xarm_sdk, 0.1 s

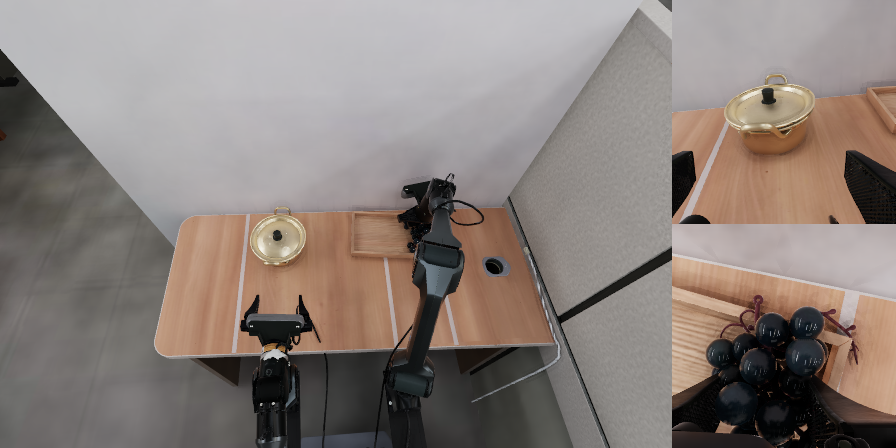R 477 -250 42, 20 6 -98, 21 -98 -2, 51. L 180 155 145, 96 4 -26, 1 -100 -9, 100. Camera -139 18 981, 55 -1 -84, -1 -100 0
right.set_servo_cartesian([477.1, -249.7, 41.9, -179.0, -11.9, 12.0])
right.set_gripper_position(434)
left.set_servo_cartesian([179.9, 155.4, 145.1, -160.1, -73.9, -18.4])
left.set_gripper_position(850)

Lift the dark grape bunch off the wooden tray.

right.set_servo_cartesian([476.3, -248.7, 69.4, -178.9, -14.2, 11.6])
right.set_gripper_position(90)
